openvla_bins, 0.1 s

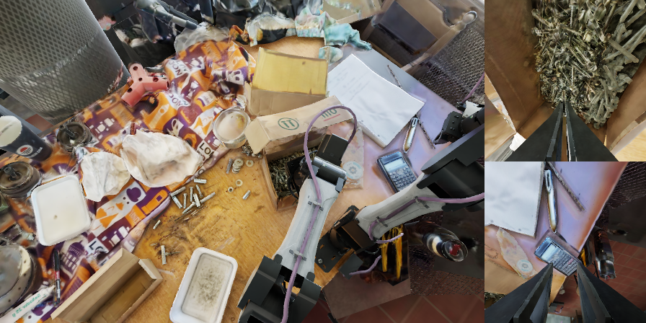R 548 -49 711, 2 31 95, 88 44 -17, 33. L 146 39 763, -15 0 99, 35 94 5, 4. Camera 794, 0 -35 -94

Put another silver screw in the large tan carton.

128 128 128 128 128 128 97 128 128 128 128 128 128 6
